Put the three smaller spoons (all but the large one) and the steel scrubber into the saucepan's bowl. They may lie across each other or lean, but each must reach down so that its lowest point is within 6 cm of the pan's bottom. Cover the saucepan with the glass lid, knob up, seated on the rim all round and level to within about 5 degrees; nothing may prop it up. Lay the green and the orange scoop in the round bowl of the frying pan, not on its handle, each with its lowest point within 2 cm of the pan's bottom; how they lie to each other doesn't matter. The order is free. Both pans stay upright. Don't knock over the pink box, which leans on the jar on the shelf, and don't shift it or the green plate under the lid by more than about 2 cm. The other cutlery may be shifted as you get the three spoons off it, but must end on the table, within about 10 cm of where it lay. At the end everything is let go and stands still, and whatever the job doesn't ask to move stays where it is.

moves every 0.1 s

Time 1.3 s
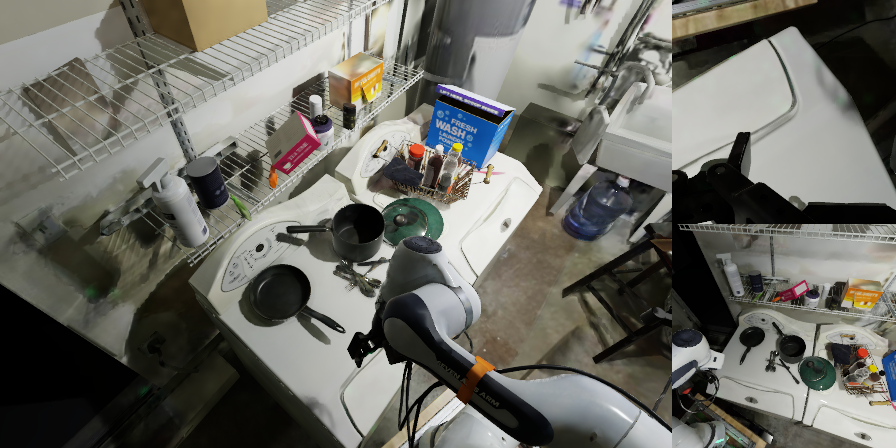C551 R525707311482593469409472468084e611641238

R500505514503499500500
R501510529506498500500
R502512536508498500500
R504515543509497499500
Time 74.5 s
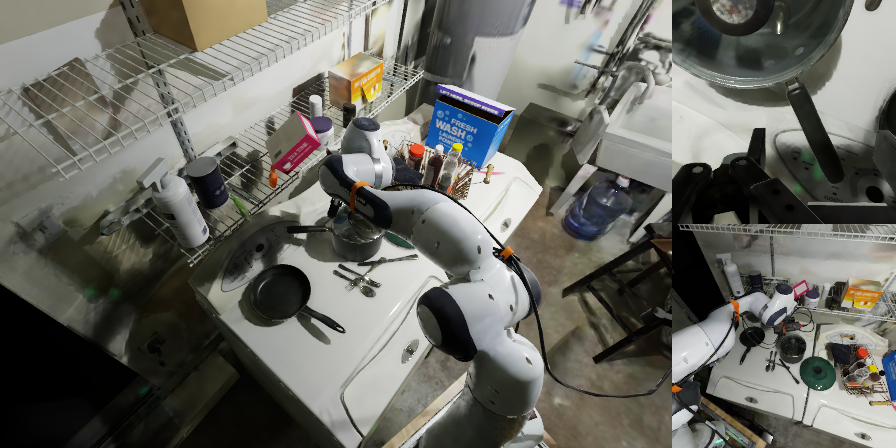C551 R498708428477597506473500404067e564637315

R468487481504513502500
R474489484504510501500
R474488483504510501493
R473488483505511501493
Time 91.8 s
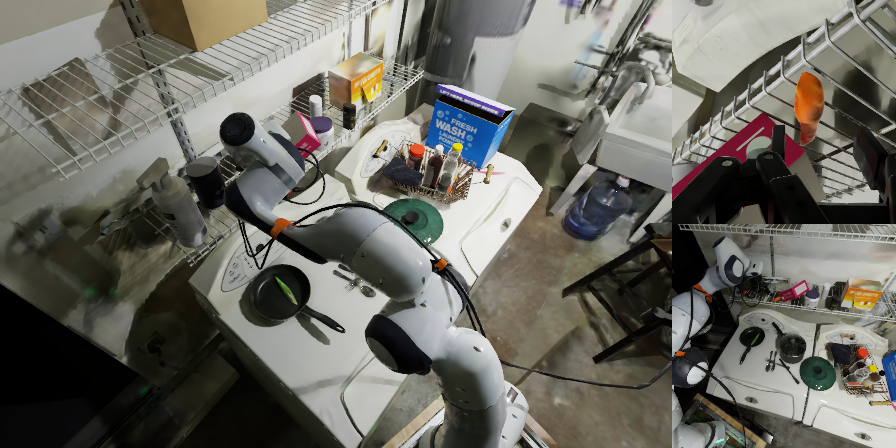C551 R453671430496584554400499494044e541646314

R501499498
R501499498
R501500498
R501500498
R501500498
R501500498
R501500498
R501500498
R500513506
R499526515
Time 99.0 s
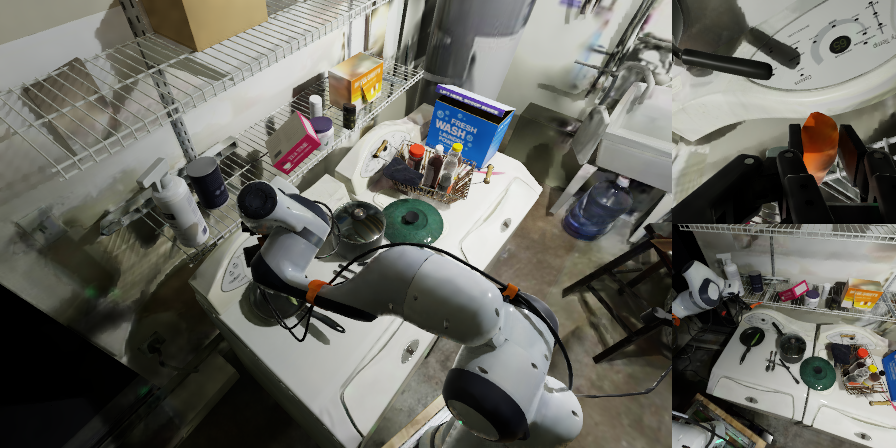C551 R458685391487586550404501473025e565627289

R511530470499490500490
R508533473499489500490
R507539473499488501490
R506532478499490501490
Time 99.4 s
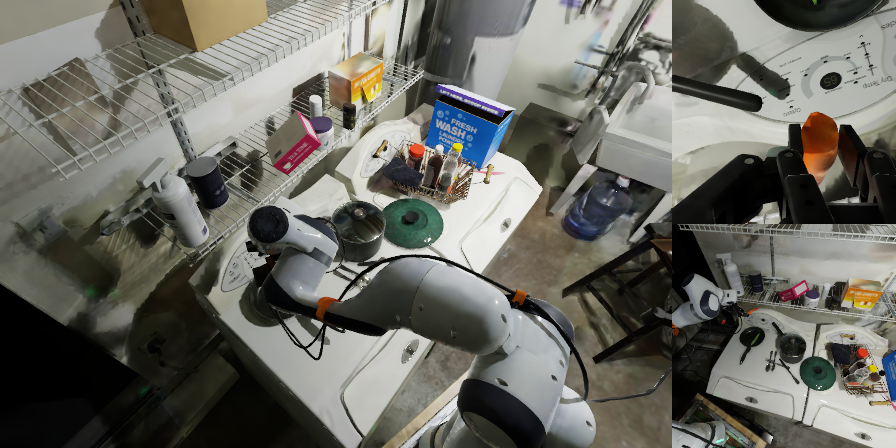C551 R460696384484586548406501465025e568626286

R504534480499491501490
R502535482499491500490
R501540483499490500490
R501532486499491500490
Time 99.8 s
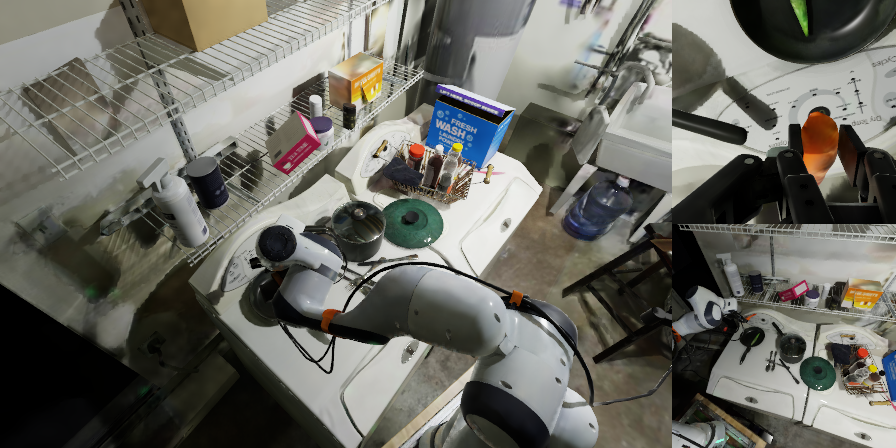C551 R460707379481587545409501459025e569626285

R499534489499492501490
R497537491499491501490
R495543492499491500490
R497536495500492500490
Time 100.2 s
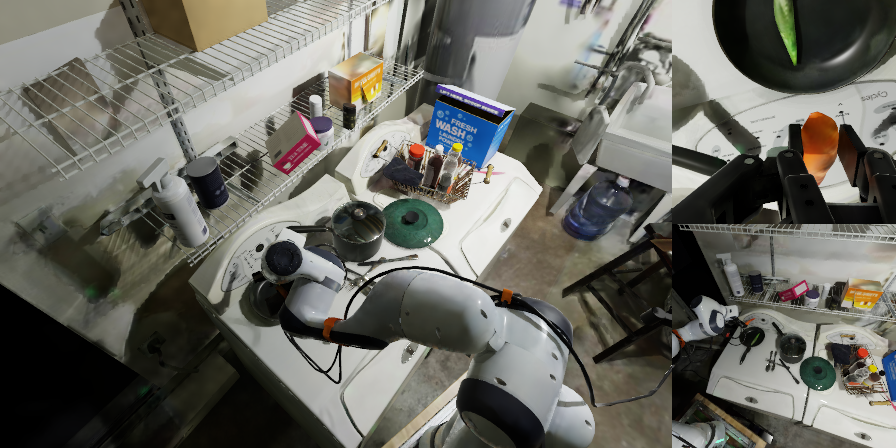C551 R459718376478588542412501453025e567627286

R496537497500492500490
R496538497500492500490
R496543496500491500490
R498534499500493500490
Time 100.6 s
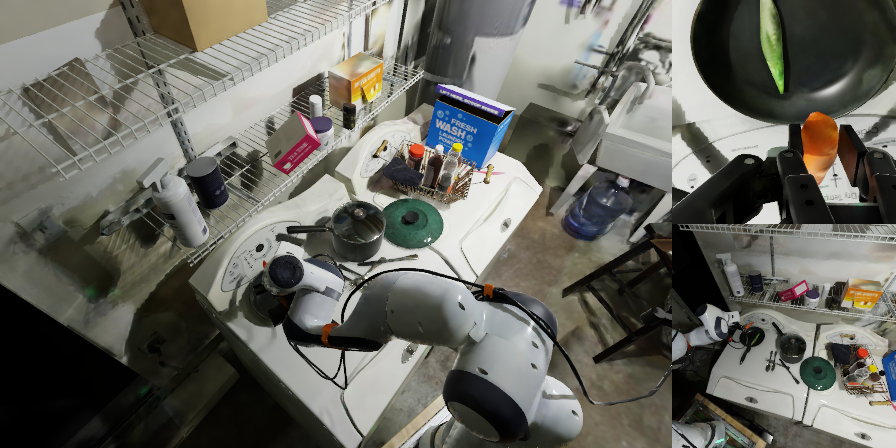C551 R457730373476588540415501447025e563628289

R498536499500493501490
R498538500500492501490
R497543499500491501490
R499534500500493500490
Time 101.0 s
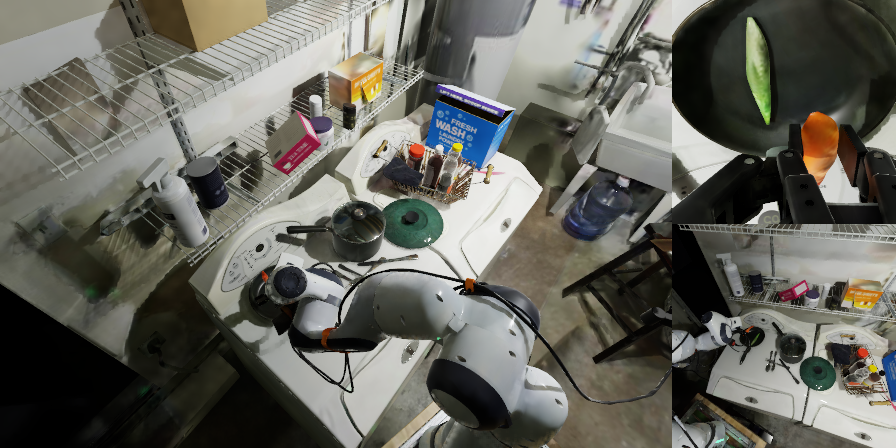C551 R456741371474589538418500442025e559630293

R499533502501495500490
R499528503501496501490
R500527503
R500520502
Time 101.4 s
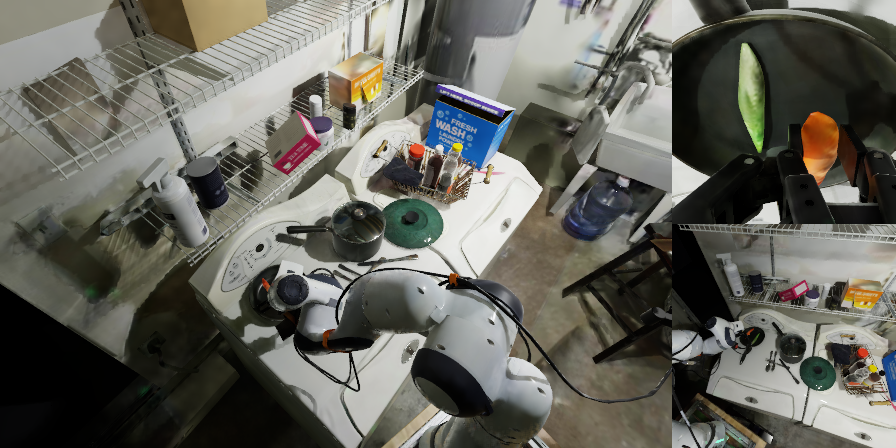C551 R455750371473589537421501439025e555632297

R500518502
R499514501
R499513501
R499511502
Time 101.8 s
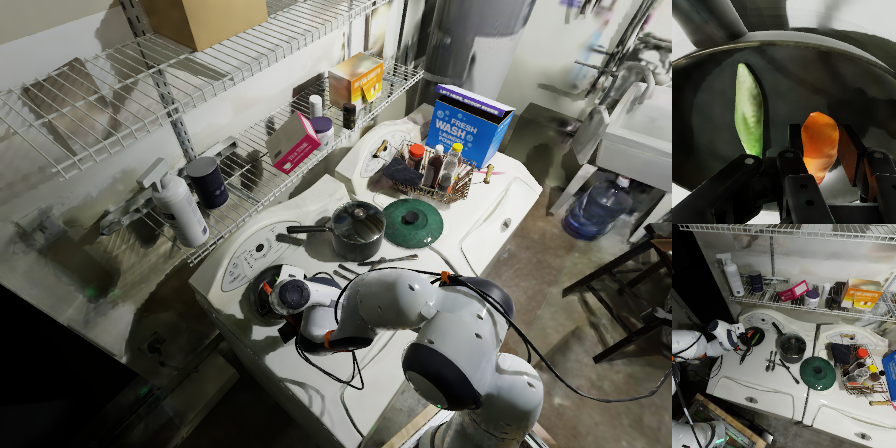C551 R456755371473589537421501438025e552633299

R499510502
R499509503
R499509503
R498509503
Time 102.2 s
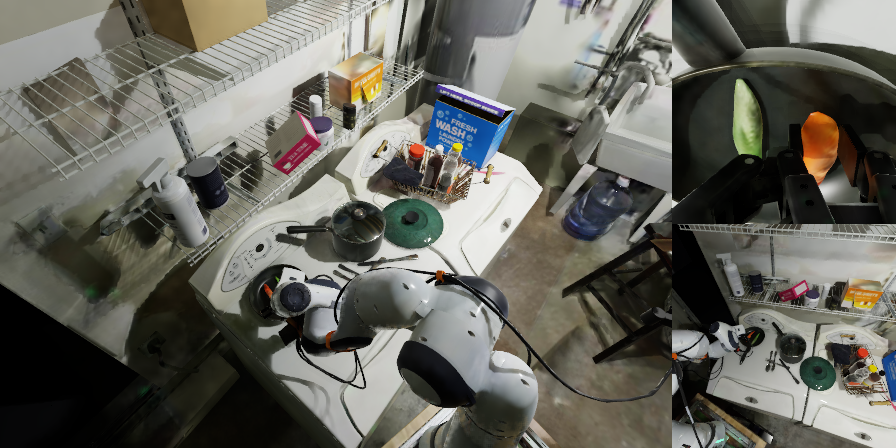C551 R456758371473589536421501438025e551634300

R498506503500500501516
R498503503500500501516
R497500504501501502516
R497498504501501502508
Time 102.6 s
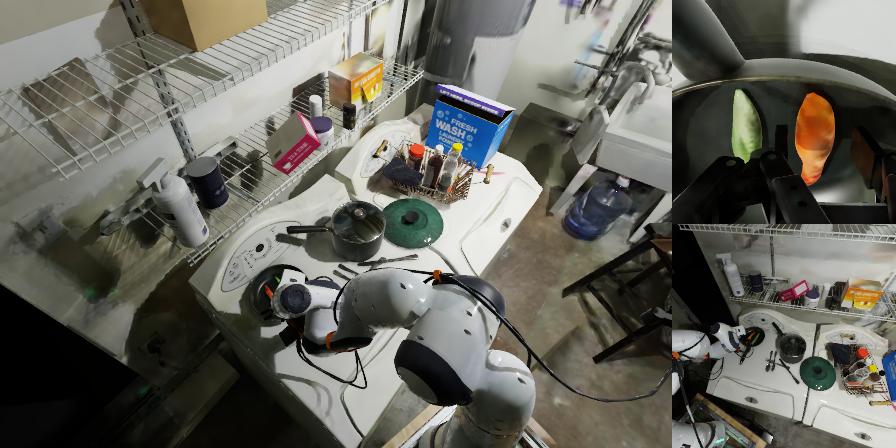C551 R456760370473589536421501438041e550635301

R497498504
R497498504
R498499504
R498500503
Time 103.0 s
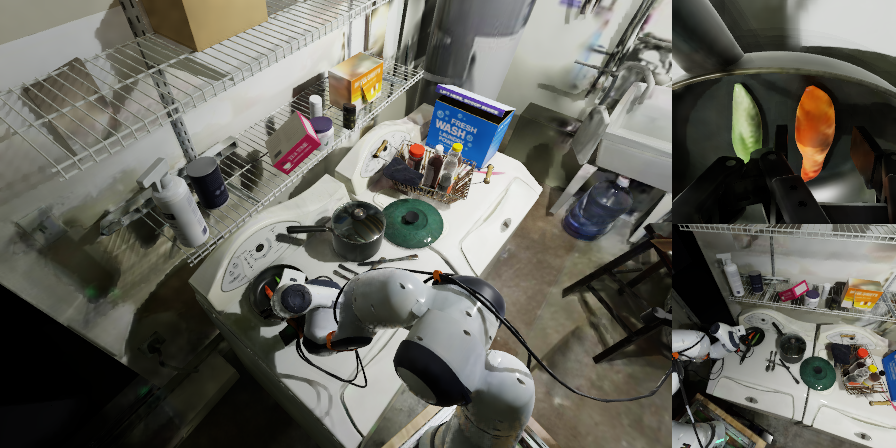C551 R456759371472589537421500439041e550635300

R499501502
hold
hold
hold
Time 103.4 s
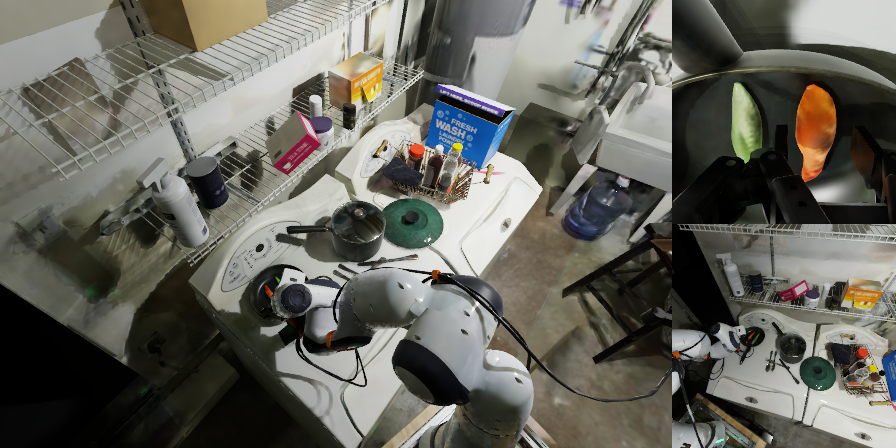C551 R455760371472588537421500439041e550635301

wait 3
R501481499
R501463498
R506441493500500499511
R514427487500499498511
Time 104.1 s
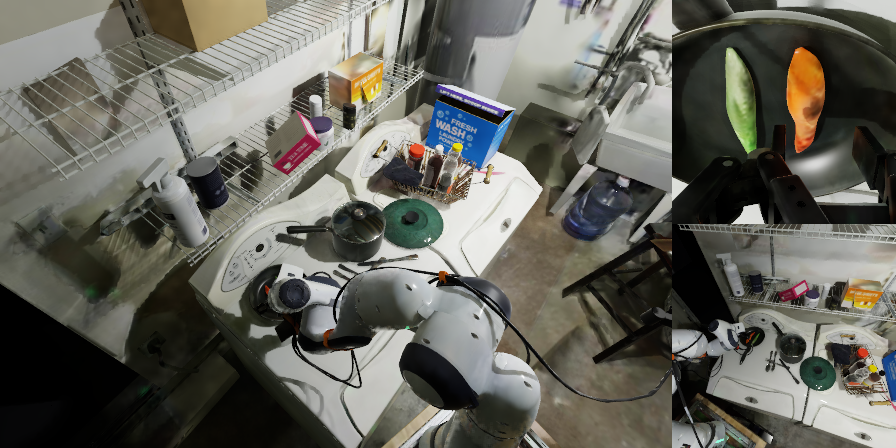C551 R453751372469587538420498440048e553633298

R522420479499499497525
R530420471499499496516
R535424465498498496531
R537428462498498496522
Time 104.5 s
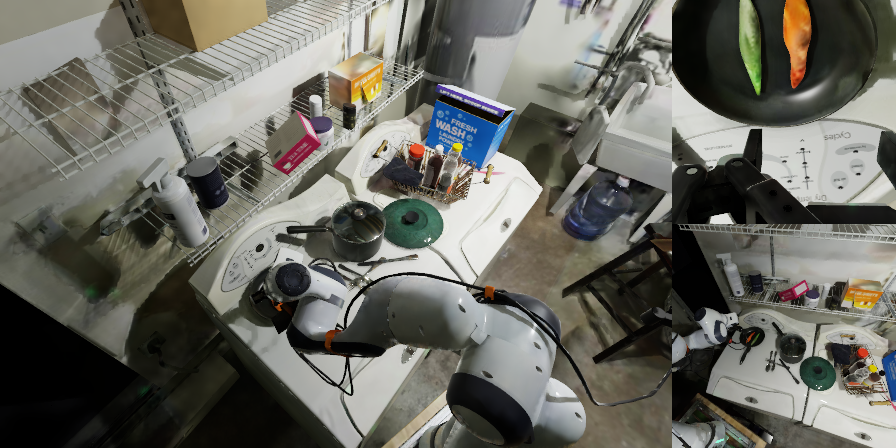C551 R456726368470587539420499440076e566627287

R532452468498498496513
R525476475498498496500
R518496481497498496500
R513507486496497496500
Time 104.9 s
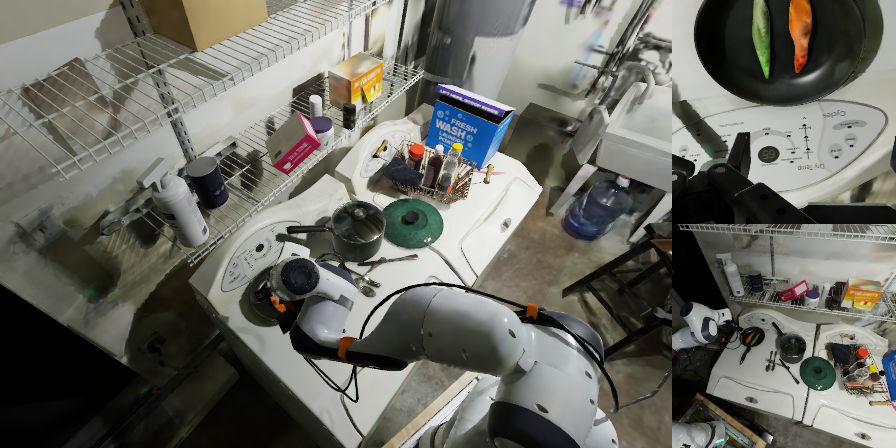C551 R460715364470587540420500440084e575625280

R510508489496497497500
R509506490497498497500
R508503491498498498500
R506500493
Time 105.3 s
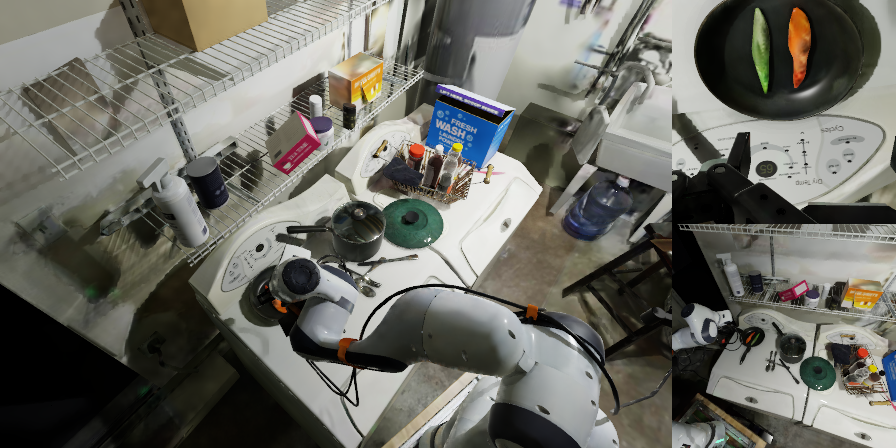C551 R462717362471588537421500439084e576625279

R505498496
R503498499
R502499501
R501500502
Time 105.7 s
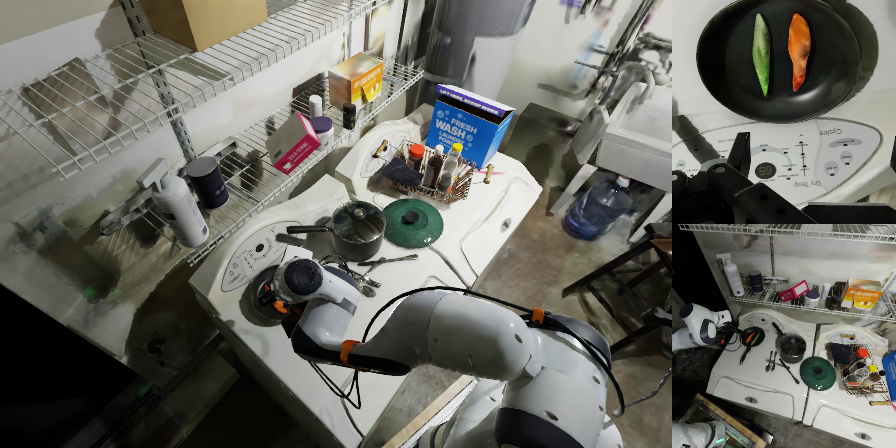C551 R463717361471588537421500438084e577625278

R500501502
R499501502
R498500501
R498500501
